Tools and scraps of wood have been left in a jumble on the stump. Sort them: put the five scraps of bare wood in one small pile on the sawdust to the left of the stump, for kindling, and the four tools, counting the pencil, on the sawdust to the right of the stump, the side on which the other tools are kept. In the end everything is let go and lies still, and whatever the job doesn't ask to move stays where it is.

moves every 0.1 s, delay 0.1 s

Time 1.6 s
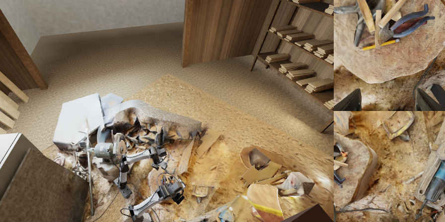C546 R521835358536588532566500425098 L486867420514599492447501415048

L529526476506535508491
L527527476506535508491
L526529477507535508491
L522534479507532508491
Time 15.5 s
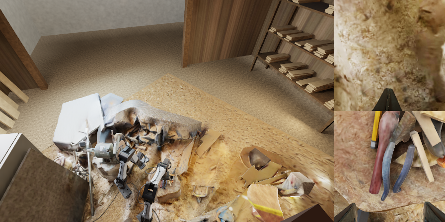C546 R493890405500600499600500502060 L437939462525594522564500423000

hold
hold
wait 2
R508510498500511500495
R515520496500521500495
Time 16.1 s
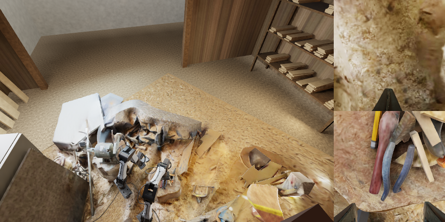C546 R493890405500600499600500501058 L438939462526594522564501423000

R519536495500528500491
R521548494500530500491
R515552498500522500491
R509553502501514500491
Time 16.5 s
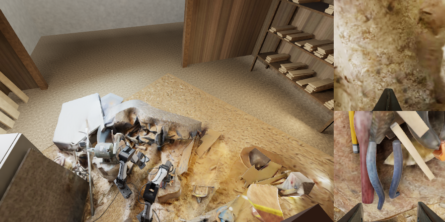C546 R497900402500600498597500477046 L438939462526594522564501423000

R506542505501507499491
R505533506502505499491
R505525506502503499491
R504525503501503500491
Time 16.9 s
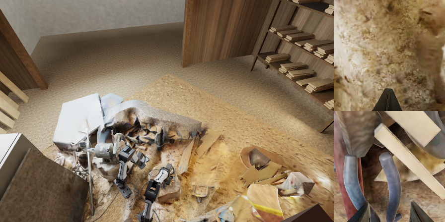C546 R497907402500600499596500474034 L438939462526594522564501423000

R504523502500503500491
R504522501499503500494
R506522500499503499491
R506522500498503498491
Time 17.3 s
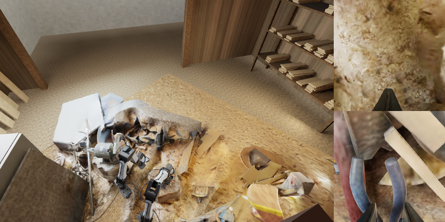C546 R496908403497600501596503474022 L438939462526594522564501423000

R508522500498503497491
R510522499498503497492
R511522499498503497493
R512522498498503496494
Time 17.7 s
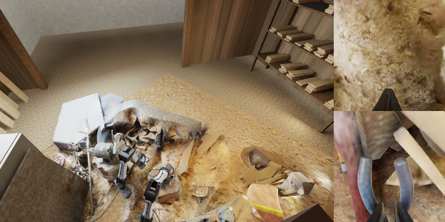C546 R495908403496600501596505474009 L438939462526594522564501423000

R513522498498503495495
R515522498497503495495
R516522497497503494500
R500500500500500500500
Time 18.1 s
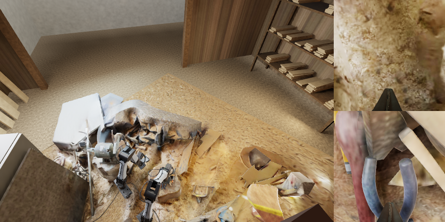C546 R494908404495600501596505474000 L438939462526594522564501423000

R500500500
hold
R502501500500501500506
R502492500
R502484500
R503475503500498500540
R504469507501496499540
R504471508500493499540
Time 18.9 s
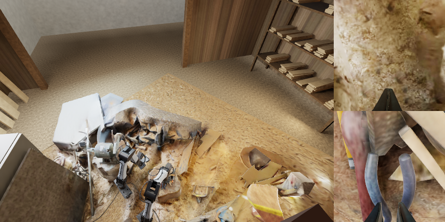C546 R495903405495600501597505475038 L438939462526594522564501423000

R502477506499491500520
R500487502498493501512
R499496499498495501500
R498502497497498501500
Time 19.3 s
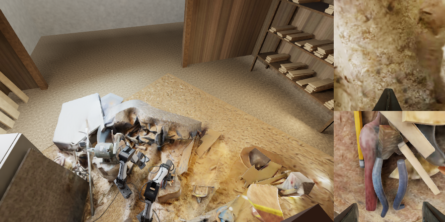C546 R496897407496600502598504482058 L438939462526594522564501423000

R499503498
R500503499
R500503500
R501503500
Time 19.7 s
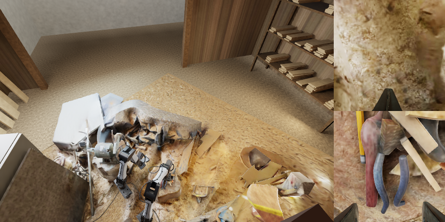C546 R495897406495600501598505482058 L438939462526594522564501423000

R501503501
R501503501
R501503501
R501503501
R501503501
R501503501
R501503501
R500504500
R500503500
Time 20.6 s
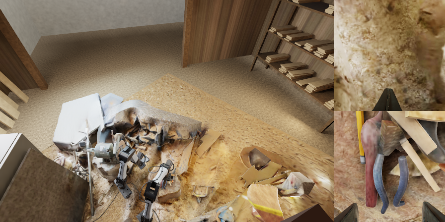C546 R496897407495600501598505482058 L438939462526594522564501423000

R500502500
R500502500
R501515499
R501528498499499501500
R501535498
R500537497
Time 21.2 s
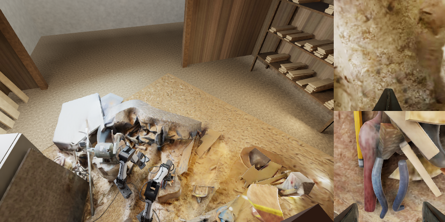C546 R496901406495600499598505483058 L438939462526594522564501423000

R500528499
R501521501
R501517501
R500517500
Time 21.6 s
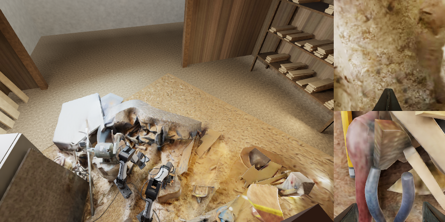C546 R496907407495600500599505484058 L438939462526594522564501423000

R500514497
R499511497
R499508496499500500495
R499508496499500501495
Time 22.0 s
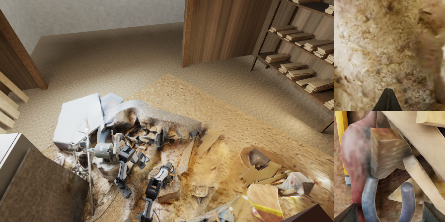C546 R496909407495600500599505484056 L438939462526594522564501423000

R499508495499500501491
R499508495499500501491
R499507495499501501491
R499507495499501501491
